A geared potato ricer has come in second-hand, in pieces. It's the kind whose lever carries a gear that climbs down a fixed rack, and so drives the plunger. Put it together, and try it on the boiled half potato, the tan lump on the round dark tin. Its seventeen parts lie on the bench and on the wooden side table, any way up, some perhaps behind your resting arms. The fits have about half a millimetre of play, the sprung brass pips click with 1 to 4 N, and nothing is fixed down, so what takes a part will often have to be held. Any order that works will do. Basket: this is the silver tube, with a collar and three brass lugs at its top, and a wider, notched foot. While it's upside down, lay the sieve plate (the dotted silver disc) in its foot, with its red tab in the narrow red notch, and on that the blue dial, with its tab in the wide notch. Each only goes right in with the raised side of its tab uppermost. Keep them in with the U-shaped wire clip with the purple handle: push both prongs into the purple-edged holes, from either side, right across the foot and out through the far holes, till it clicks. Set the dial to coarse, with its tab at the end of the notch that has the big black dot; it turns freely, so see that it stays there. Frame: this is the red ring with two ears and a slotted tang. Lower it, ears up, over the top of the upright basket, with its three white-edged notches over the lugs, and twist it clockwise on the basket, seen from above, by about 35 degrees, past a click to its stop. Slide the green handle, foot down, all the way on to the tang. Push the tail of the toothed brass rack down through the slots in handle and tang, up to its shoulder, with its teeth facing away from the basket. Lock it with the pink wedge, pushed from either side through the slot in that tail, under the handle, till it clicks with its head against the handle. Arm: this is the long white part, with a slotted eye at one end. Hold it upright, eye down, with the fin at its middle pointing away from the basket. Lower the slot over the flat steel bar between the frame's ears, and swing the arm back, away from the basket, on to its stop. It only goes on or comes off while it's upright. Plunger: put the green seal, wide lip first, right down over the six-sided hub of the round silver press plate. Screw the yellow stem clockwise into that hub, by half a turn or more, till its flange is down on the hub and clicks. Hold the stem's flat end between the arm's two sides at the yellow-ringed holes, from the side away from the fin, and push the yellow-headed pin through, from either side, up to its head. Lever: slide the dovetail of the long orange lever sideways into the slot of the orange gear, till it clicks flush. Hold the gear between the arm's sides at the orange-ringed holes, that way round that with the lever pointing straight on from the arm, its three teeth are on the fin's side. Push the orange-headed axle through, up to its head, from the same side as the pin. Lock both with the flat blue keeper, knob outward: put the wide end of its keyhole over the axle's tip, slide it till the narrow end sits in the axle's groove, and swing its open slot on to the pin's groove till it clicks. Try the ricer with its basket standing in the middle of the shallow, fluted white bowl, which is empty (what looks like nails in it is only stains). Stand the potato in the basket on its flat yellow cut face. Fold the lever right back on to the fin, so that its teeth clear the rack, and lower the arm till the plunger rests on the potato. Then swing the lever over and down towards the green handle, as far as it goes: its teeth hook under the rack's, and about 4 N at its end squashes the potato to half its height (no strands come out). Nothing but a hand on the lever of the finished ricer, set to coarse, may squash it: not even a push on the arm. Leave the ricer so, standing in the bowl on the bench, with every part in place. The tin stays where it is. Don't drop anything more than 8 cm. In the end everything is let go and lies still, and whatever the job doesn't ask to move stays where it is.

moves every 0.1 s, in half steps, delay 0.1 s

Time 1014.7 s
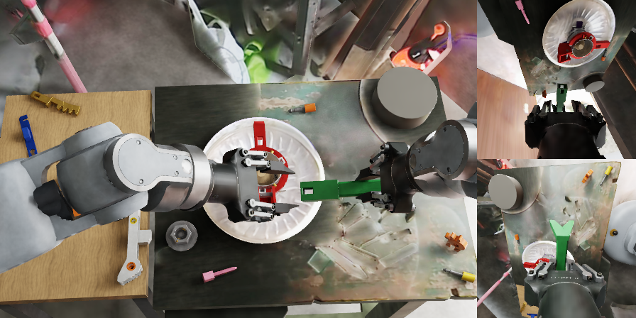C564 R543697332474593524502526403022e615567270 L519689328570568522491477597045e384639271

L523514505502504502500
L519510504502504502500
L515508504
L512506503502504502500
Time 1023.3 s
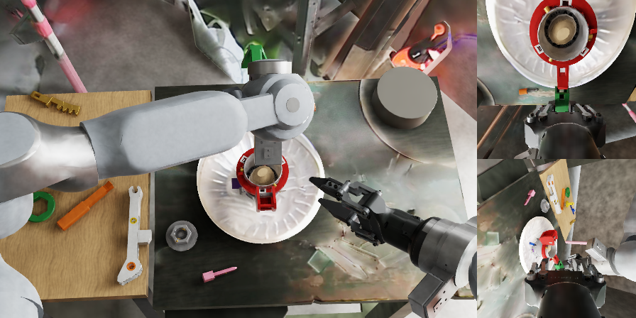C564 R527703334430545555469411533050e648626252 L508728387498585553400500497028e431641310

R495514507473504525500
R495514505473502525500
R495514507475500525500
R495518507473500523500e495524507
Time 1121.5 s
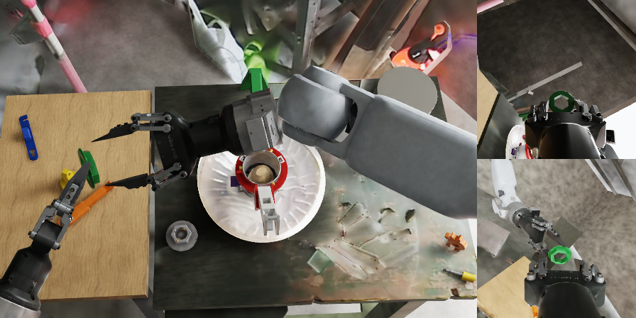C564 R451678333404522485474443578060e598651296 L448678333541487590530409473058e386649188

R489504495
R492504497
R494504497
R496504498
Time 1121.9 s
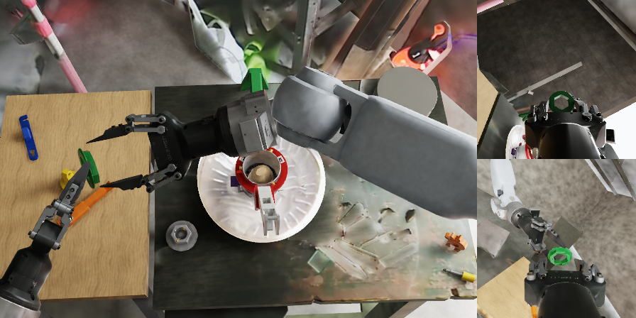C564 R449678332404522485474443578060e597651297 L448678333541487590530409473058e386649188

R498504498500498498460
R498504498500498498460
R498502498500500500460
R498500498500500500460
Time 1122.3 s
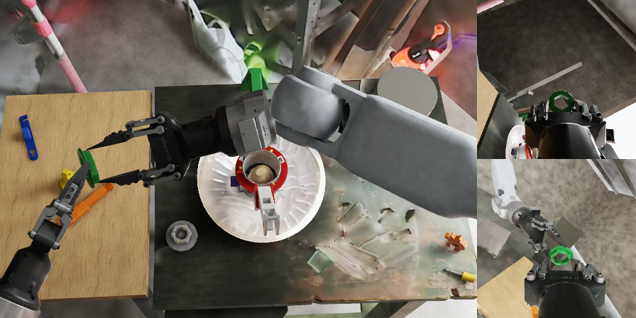C564 R449679332404523484474443578044e597651297 L447678333541487590530409473058e386649188

R498500498500500500460
R500502498500500500460
hold
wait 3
L502500500500500500514
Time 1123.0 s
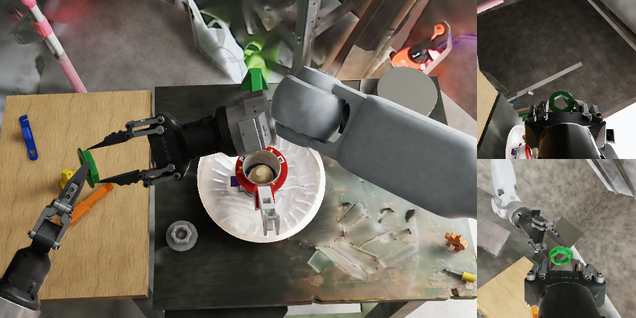C564 R449679332404523484474443578044e597651297 L447678333541487590530409473058e386649188

L502500500500500500511
L500500500502500500509
hold
L496502502
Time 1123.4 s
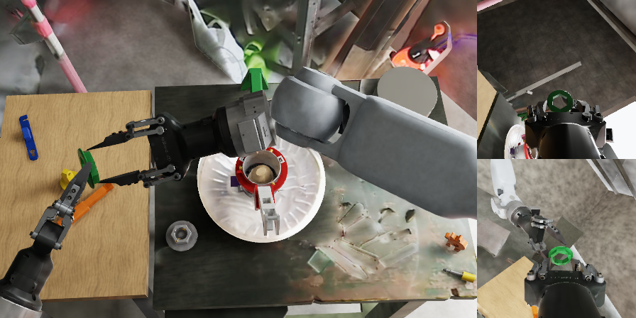C564 R449679332404523484474443578044e597651297 L448678333541486590530409472067e387650188

L496502502
L496502502
L488504483
L478506466
L474514447496500500500
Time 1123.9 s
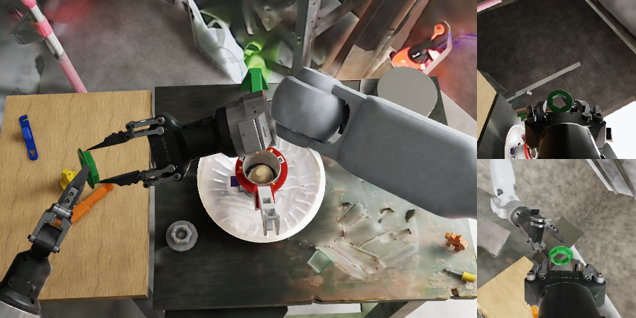C564 R449679332404523484474443578044e597651297 L447678329541485590530409472067e388648185

L473514437494500501500
L481512454
L499522458485504496500
L514532448475506491500
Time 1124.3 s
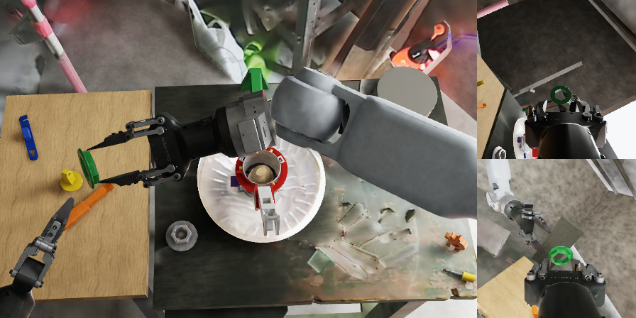C564 R449679332404523484474443578044e597651297 L444681319542490590528407476067e390640177

L511528456479504492500
R504506498509502495490 L512532462483504494500
R508514497519502490490 L511546458481502494500
R510514497523502489490 L513556452479502494500
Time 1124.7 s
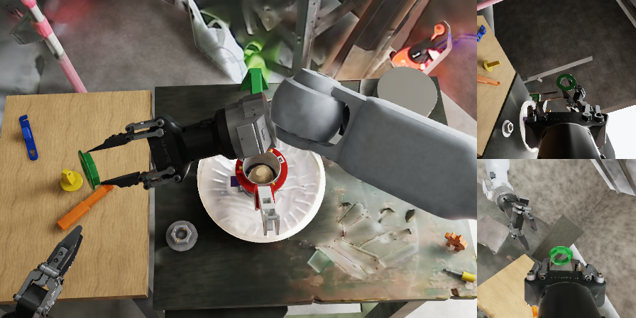C564 R450681332405527486472439574044e598650297 L447689310545501589523403490067e391633174

R506508499513502494490 L509534471487502495500
R508510497513502492490 L505538473488500497500
R510516501519504490490 L506554465483500496500
R512514499523502487490 L509568457481502494500
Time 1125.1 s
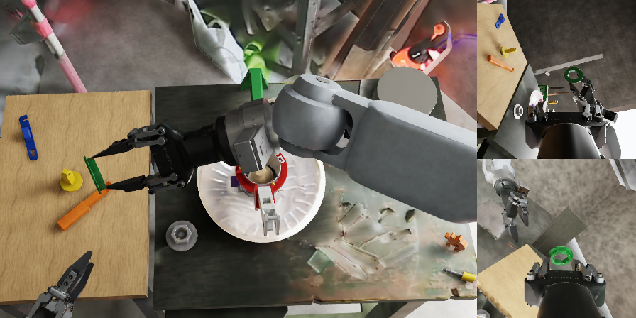C564 R451683332406534492470432566044e601647297 L449697303546508588519402499067e391631173

R508508497513502492490 L503542473490500497500
R508508499513502492490 L503544477490500499500
R512518501519502490490 L507556471486500498500
R512516499523500487490 L506570465481500496500
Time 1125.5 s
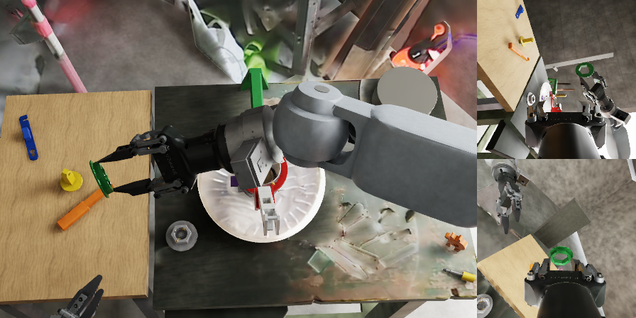C564 R453686331409541498465426558044e603644297 L451707297547515587517402508067e391631173

R508508497513500492490 L504542479490500497500
R508508499513500492490e506498497 L502544482490500497500
R512518503519502488490e506496497 L505558475485500496500e491508513
R512516499520500486490 L506572467479500496500e491512513
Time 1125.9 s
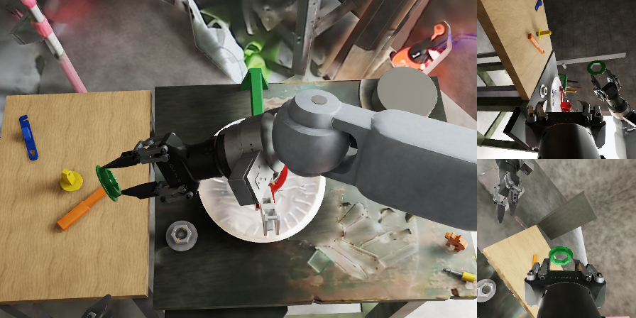C564 R455690331412548503459423549044e604642297 L453717292548521585513402517067e391632174

R505508495513500492490 L502546482488500499500
R510516499517500488490 L497518494
R518528500526498481490 L496504500
R520528496531496476490
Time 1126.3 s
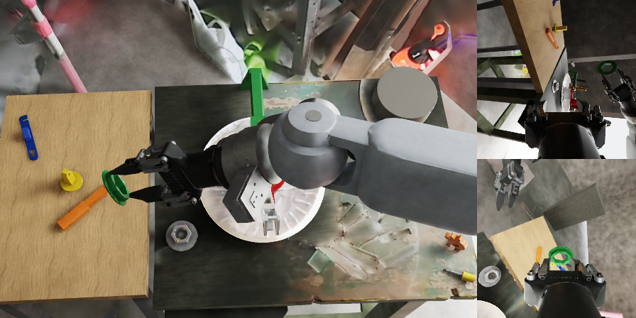C564 R457693331418556510451421537044e604639297 L453723290548526584513403522067e390634175

R519530492531496474490
R517532490529494474490
R517532490527494475490e483482510
R517534494527494473490e479484512
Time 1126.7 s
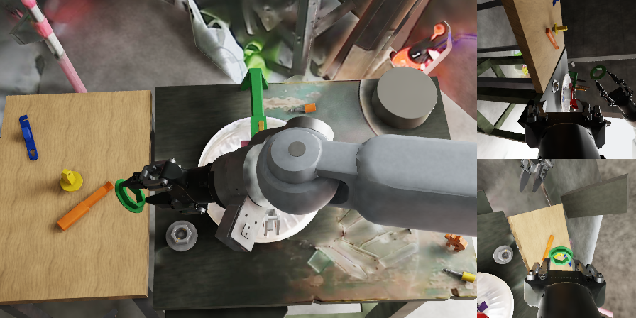C564 R462700330429567521436425518044e602633300 L453723290548526584513403522067e390634175

R515532490527492473490
R517532492525490471490
R519534494525492471490
R518534496525492471490e461482515
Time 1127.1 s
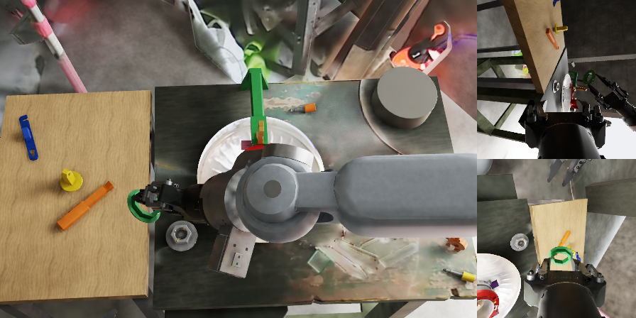C564 R466707330442575531421438501044e596628302 L453723290548526584513403522067e390634175

R517536492523490469490e457490515
R515536494521490469490
R515536494521490469490
R518534496520488467490
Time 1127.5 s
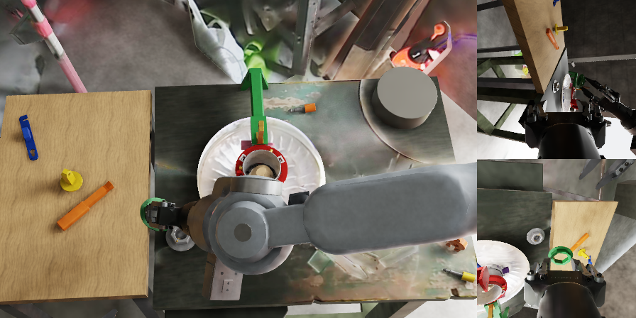C564 R469715328457581540410458487044e586625305 L453723290548526584513403522067e390634175

R518534498518488466490e447508510
R516534502518488466490e450524506
R513536494514490468490
R511536495513490470490
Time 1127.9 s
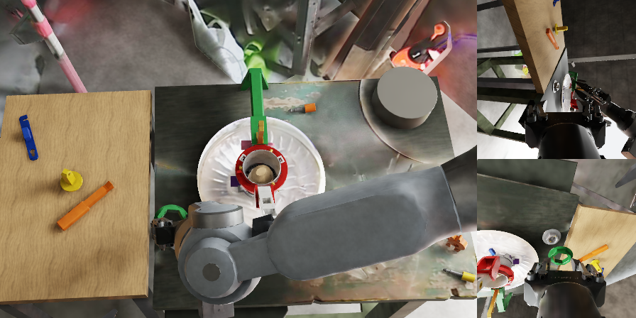C564 R474721328474584548404484475044e577629306 L453723290548526584513403522067e390634175

R510536497509492475490e488612485
R505534493504496483490
R499518494501500494490
R498514498
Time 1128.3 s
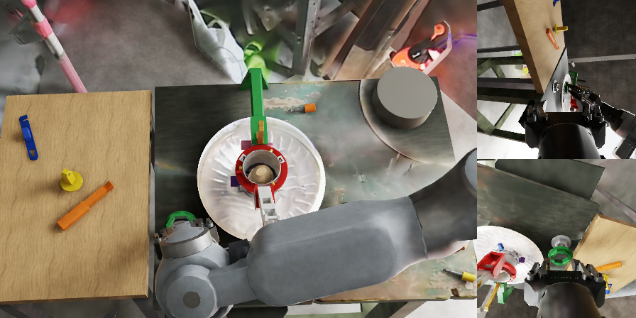C564 R476727327483584551405499470044e574643305 L453723290548526584513403522067e390634175

R496512504
R498516502
R498514502
R500514502500500498490
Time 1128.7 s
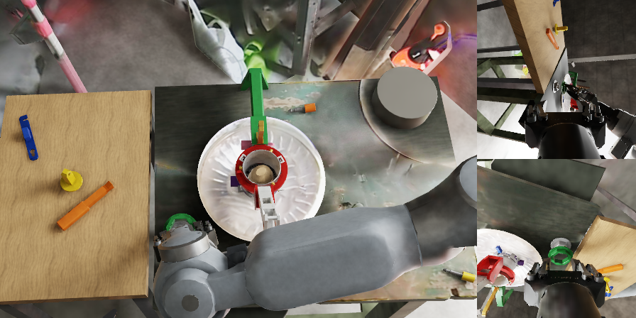C564 R475730327483584551404499470044e574647303 L453723290548526584513403522067e390634175

R500514502
R498512500
R498508502
R500502504
